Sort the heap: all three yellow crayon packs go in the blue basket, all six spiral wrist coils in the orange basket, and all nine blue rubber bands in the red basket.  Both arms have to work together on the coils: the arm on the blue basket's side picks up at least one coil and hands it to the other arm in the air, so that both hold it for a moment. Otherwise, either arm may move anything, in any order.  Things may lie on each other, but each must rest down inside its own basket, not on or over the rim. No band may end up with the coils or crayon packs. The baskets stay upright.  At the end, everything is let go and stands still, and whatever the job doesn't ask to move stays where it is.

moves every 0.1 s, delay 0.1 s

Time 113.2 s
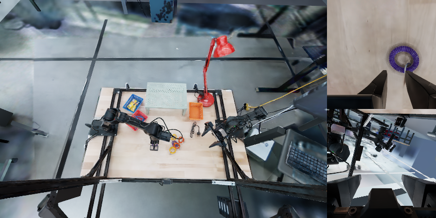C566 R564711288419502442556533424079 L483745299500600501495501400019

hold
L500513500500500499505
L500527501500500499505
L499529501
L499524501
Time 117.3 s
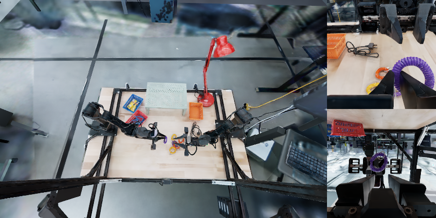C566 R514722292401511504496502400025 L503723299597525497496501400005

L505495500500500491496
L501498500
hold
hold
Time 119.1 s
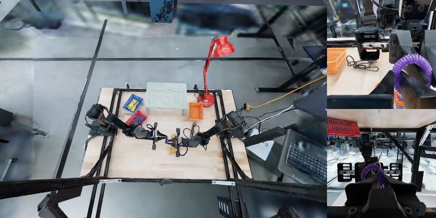C566 R500723291401510504496501400006 L503722299598519497496502400005

R500500500500500500496
hold
hold
hold
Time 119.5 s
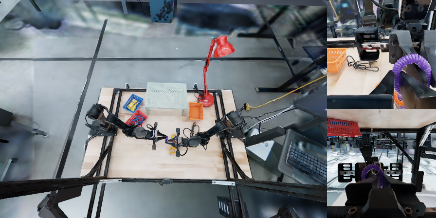C566 R500723291401510504496501400005 L503722299598519496496502400005

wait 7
L500500500500500500514
L500500500500500500513
L487498501500500500510
L473497502
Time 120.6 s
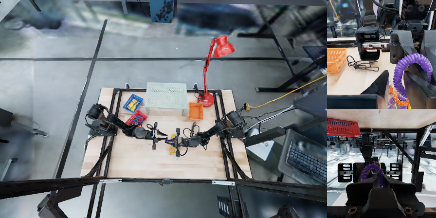C566 R500723291401510505496501400004 L502722299598519497496502400017

R516499502 L462500503501502506540
R532499503 L458503505501504512540
R537502512501499492497 L453508508502507519540
R534503522500499485497 L451512509502509523531
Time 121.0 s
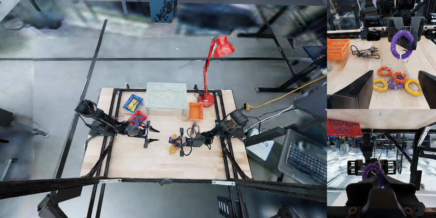C566 R510721292401512504496502400004 L486722301594532493492502400060

R536509537500499476497 L459512509502507520519
R539512547500499471497 L468509507502506515508
R541512553500499469497 L484503503501503507500
R542511552500498469497 L495501501
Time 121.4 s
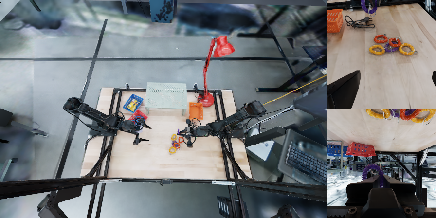C566 R525726310413549503497502400004 L472726304584553486483501401079

R542510552500498469497
R542510552500498469497
R542510552500498470497
R542509552500498470497
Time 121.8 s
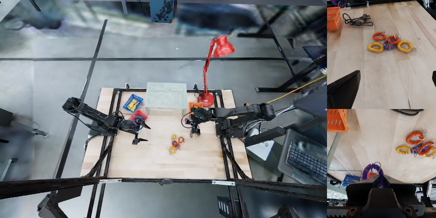C566 R542730331441581501501502400004 L473725304584552486483501401079

R542509552500499469497
R543509552500499469497
R541510549500498468497
R539510547500498467497
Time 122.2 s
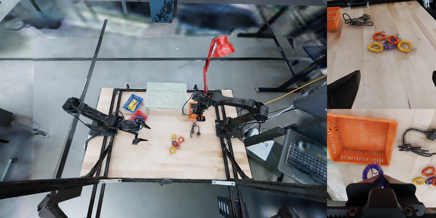C566 R559734352480598499504500400004 L473725304584552486483501401079

R529521536500499478497
R521533526500500489497
R509543512500500496497
R503547505
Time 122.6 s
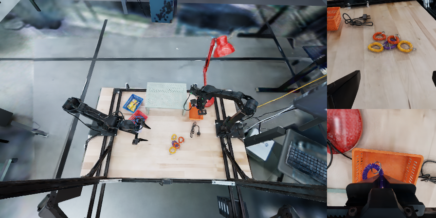C566 R568743362501600499504499400004 L473725304584552486483501401079

R500541500
R500533500
R499517501500500501516
R501507500499500500516
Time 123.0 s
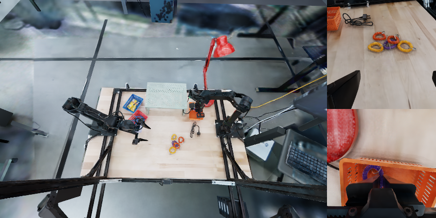C566 R569758363502600500505499400007 L473725304584552486483501401079

R500501501500500500513
hold
hold
hold
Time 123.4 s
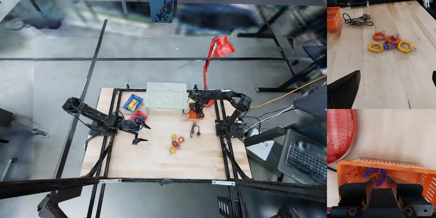C566 R569758362502600499504499400019 L473725304584552486483501401079

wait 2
R500485500
R500470500
R500456495500500500505
R501451490500500500505
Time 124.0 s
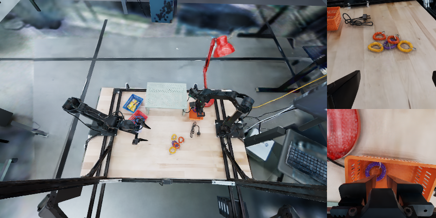C566 R569749362502600499505499400021 L473725304584552486483501401079

R503465467500499500500
R505481449499498500500
R501493439
R498496439
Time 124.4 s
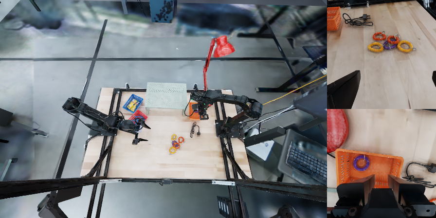C566 R569738345502600499507499400024 L473725304584552486483501401079

R486499441500499500500
R475500445500498500500
R462501452500498500500
R455503458500498500500
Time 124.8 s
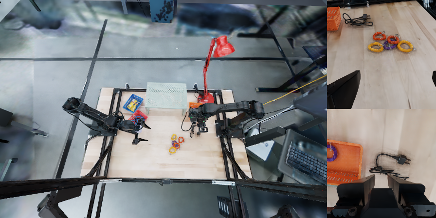C566 R562738326502600500508499400024 L473725304584552486483501401079

R451503462
R450503463500498500500
R449503463499498501500
R450504463499498501500
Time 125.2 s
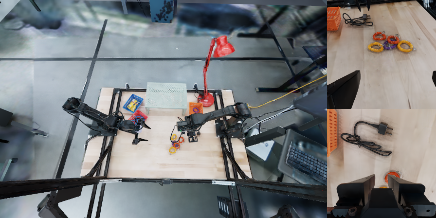C566 R540740309502600500511500401024 L473725304584552486483501401079

R454505465500498500500
R456505466
R470515477500499500500
R483524487
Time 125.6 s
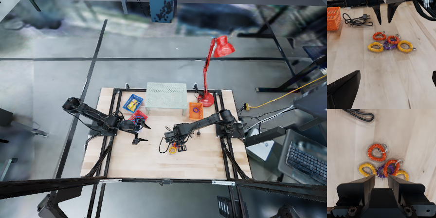C566 R523743296502600500514500401024 L473725304584552486483501401079

R493519495
R498506498
hold
hold
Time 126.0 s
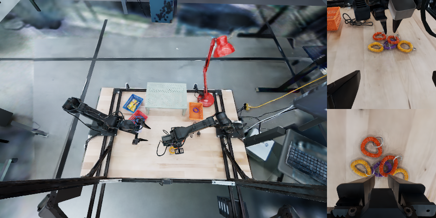C566 R522748295502600500514500401024 L473725304584552486483501401079

hold
hold
R502509500
R504518500
R505521500
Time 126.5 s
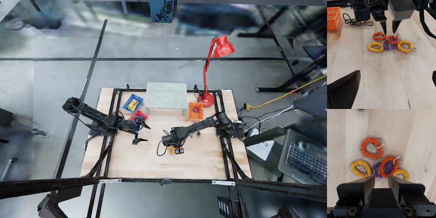C566 R522750295501600500514500401024 L473725304584552486483501401079

R504518500
R501516500
R501516500
R501510500
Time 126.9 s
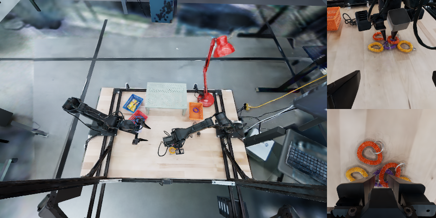C566 R523757295501600500514500401024 L473725304584552486483501401079

R501504500
R500501500500500499477
R500500500500500499477
R501500500500500499488
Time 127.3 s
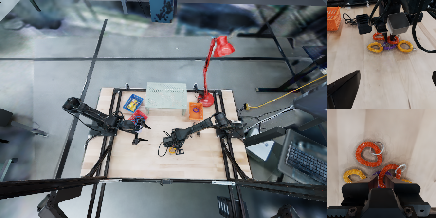C566 R523759295502600500514500401005 L473725304584552486483501401079

hold
hold
hold
R500491500
R500481500
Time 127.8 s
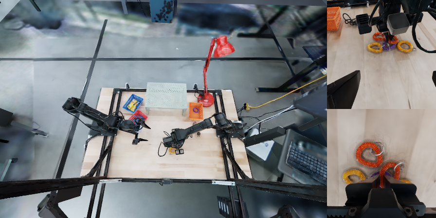C566 R523758295502600500514500401005 L473725304584552486483501401079

R500470500
R500464500
R500467500
R500472500
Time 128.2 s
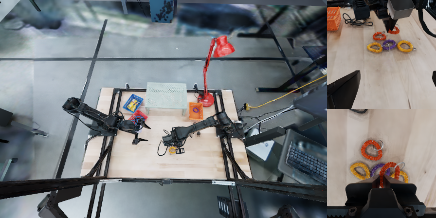C566 R523745295502600500514500401005 L473725304584552486483501401079

R501485500
R500495500
hold
hold
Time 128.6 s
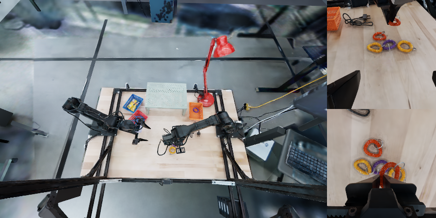C566 R523741295502600500514500401005 L473725304584552486483501401079

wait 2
R511500509500501500496
R521498518500502501496
R533498530500504500496
R541498536500505500496
R547498541500505499496
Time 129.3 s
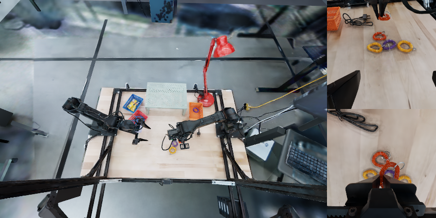C566 R533740303502600500510500400005 L473725304584552486483501401079

R548497542500505500496
R548497542500505500496
R548497542501505500496
R545497544501506500496
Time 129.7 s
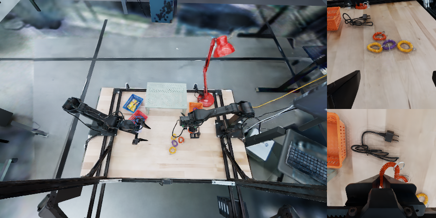C566 R552738320502600499503499400005 L473725304584552486483501401079

R543497546500506500496
R531498553500505500496
R522499558500504500496
R512509553500504500496
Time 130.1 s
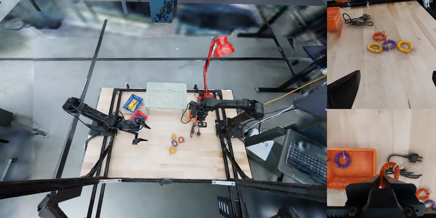C566 R566737340502600499495499400005 L473725304584552486483501401079

R507520546500503500496
R503534526
R502543510
R500539499
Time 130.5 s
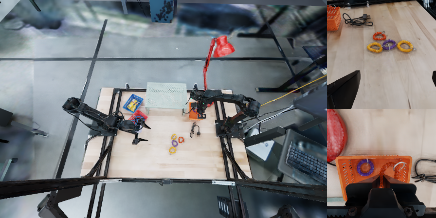C566 R569749355501600499492499400005 L473725304584552486483501401079

R500530500
R500516500500500500515
R501507499500500499515
R500501500500500499512
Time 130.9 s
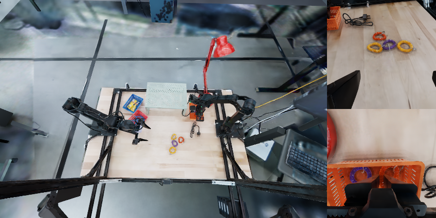C566 R569757355501600499492499400017 L473725304584552486483501401079

R501501500
hold
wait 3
R500486500
R500471500
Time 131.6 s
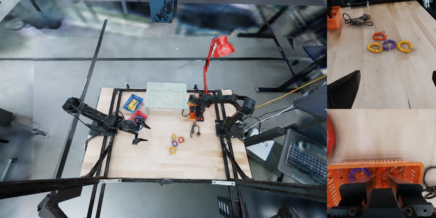C566 R569755355501600499492499400019 L473725304584552486483501401079

R499459493500500501509
R499455486500500500509
R496468466500498500505
R495483450500497500500
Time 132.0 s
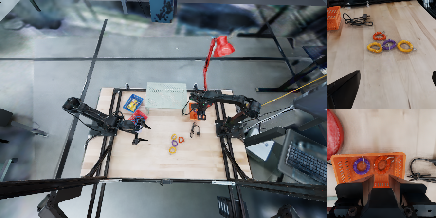C566 R568739348502600499493499400027 L473725304584552486483501401079

R488494442500497500500
R483497444500497500500
R469500453500496501500
R458502461500495501500
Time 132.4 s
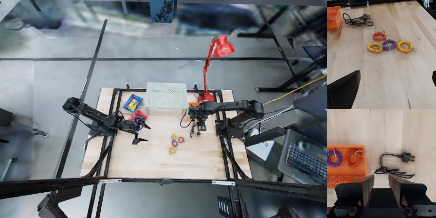C566 R561738327502600500498500400027 L473725304584552486483501401079

R448505472500495500500
R445506480500496500500
R443507484500496500500
R442507484500496501500
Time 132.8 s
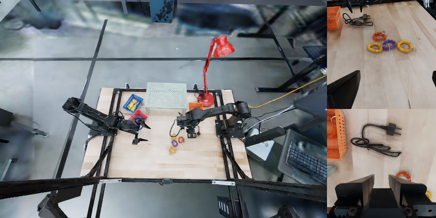C566 R539741317502600500504500400027 L473725304584552486483501401079

R446508485500496501500
R451509487500496500500
R467517491
R481525495
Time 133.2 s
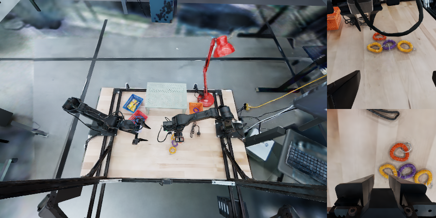C566 R521746312502600500509500400027 L473725304584552486483501401079

R492518498
R497506499
hold
hold
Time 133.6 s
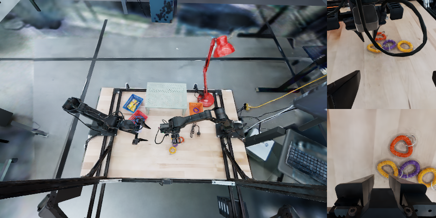C566 R519751312502600500509500400027 L473725304584552486483501401079

hold
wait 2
R500509501
R501518503
R501520502
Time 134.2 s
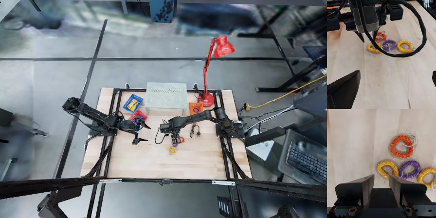C566 R519754312502600500509500400027 L473725304584552486483501401079

R501517501
R500515501
R501516501
R501510500
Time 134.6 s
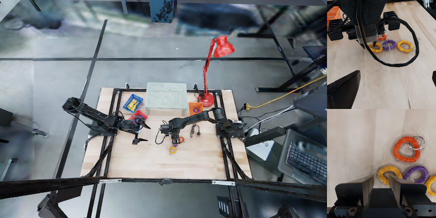C566 R519759313502600500509500400027 L473725304584552486483501401079

R501504500
R500500500500500500473
R500500500500500500473
R501501500500500500485
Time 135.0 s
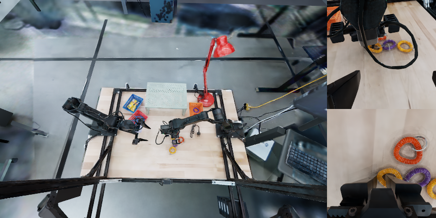C566 R519761312502600500509500400007 L473725304584552486483501401079

R501501500500500500494
R501501500500500500494
R501501501500500500494
R501490500
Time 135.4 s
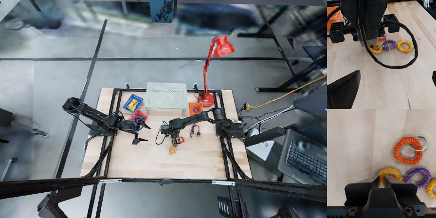C566 R519761312501600500509500400007 L473725304584552486483501401079

R500479500
R499465500
R499458500
R500461500
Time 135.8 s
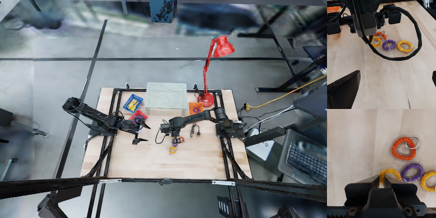C566 R519749312502600500509500400007 L473725304584552486483501401079

R500467500
R500482500
R499493500
hold
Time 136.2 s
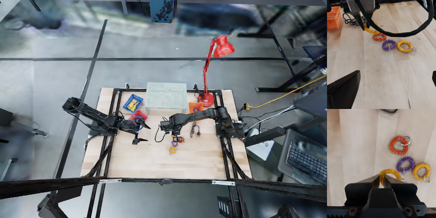C566 R519741312502600500509500400007 L473725304584552486483501401079

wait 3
R513499505500507500495
R527498510500514500495
R544498517500523500495
R553496520499527500495
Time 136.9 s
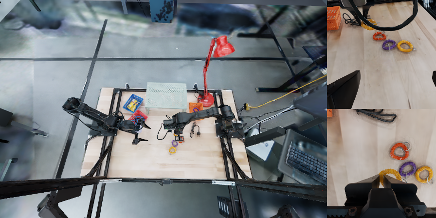C566 R527741315502600500497500400006 L473725304584552486483501401079

R559496522499530499495
R560496522500530499495
R556497526500532500495
R550498530500533500495
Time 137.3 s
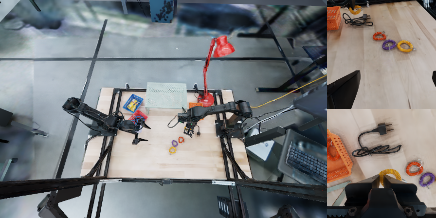C566 R553738325502600499452500412006 L473725304584552486483501401079

R538499543500530500495
R528501553500526500495
R518509556500523500495
R511516553500522500495
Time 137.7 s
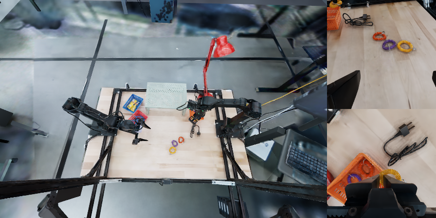C566 R565739345501600499422500437006 L473725304584552486483501401079

R504530532500512500495
R502541513500504500495
R501539501
R501530500
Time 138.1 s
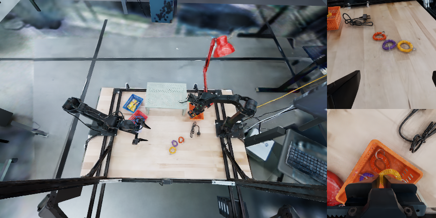C566 R566751353501600499415500447006 L473725304584552486483501401079

R500516500500500500515
R501507500500500500515
R499501500500500500512
hold
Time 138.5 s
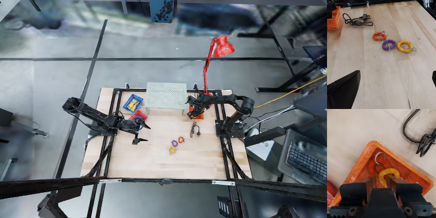C566 R566757353501600499415500447020 L473725304584552486483501401079

hold
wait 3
R500486500
R500471500
R502459493500497500505
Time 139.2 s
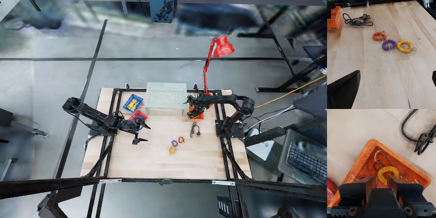C566 R566751353501600499415500447020 L473725304584552486483501401079

R502455485500495500505
R501468465500484500500
R501483449500476500500
R493495447500472500500
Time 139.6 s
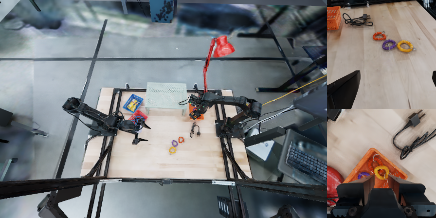C566 R566738341501600499428500431024 L473725304584552486483501401079

R485499455500472500500
R473502460500470500500
R465504461500468500500
R461505460500467501500
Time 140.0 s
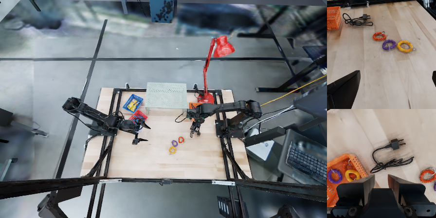C566 R556739324502600500462500408024 L473725304584552486483501401079

R460505460500466501500
R459505460500466500500
R459505460500466500500
R459506460500467500500
